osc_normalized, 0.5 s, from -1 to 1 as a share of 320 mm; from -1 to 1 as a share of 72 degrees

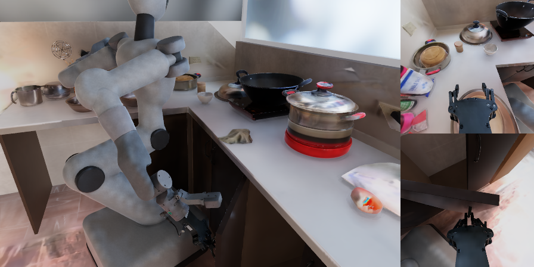R -133 -592 -137, 42 -50 -75, -76 -65 0, 10. L 254 445 191, 76 -26 -60, -34 -94 -2, 70. Camera -516 -1011 501, 57 71 -42, 78 -63 0

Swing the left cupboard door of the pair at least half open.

[-0.030, 0.079, -0.001, 0.012, 0.010, -0.026, 1.00, 0.000, 0.000, 0.000, 0.000, 0.000, 0.000, -1.00]
